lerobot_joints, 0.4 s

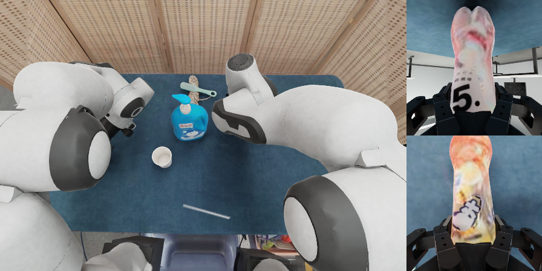R joints 12 23 4 -119 -19 137 76, 559 -123 105, 1 -20 -98, -100 1 -1, 56. L joints -1 29 4 -121 41 91 -23, 356 444 125, -69 63 -36, -68 -73 0, 56. Camera 158 2 881, 37 3 -93, 10 -99 1
{"right_j1.pos": 12.3, "right_j2.pos": 22.6, "right_j3.pos": 3.8, "right_j4.pos": -119.2, "right_j5.pos": -19.4, "right_j6.pos": 137.3, "right_j7.pos": 76.0, "right_grip.pos": 65, "left_j1.pos": -0.5, "left_j2.pos": 29.3, "left_j3.pos": 4.4, "left_j4.pos": -121.3, "left_j5.pos": 41.0, "left_j6.pos": 90.8, "left_j7.pos": -22.9, "left_grip.pos": 66}

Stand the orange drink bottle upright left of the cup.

{"right_j1.pos": 8.7, "right_j2.pos": 9.8, "right_j3.pos": 9.0, "right_j4.pos": -129.8, "right_j5.pos": -5.8, "right_j6.pos": 138.5, "right_j7.pos": 66.3, "right_grip.pos": 19, "left_j1.pos": -0.5, "left_j2.pos": 29.3, "left_j3.pos": 4.4, "left_j4.pos": -121.3, "left_j5.pos": 41.0, "left_j6.pos": 90.8, "left_j7.pos": -22.9, "left_grip.pos": 19}
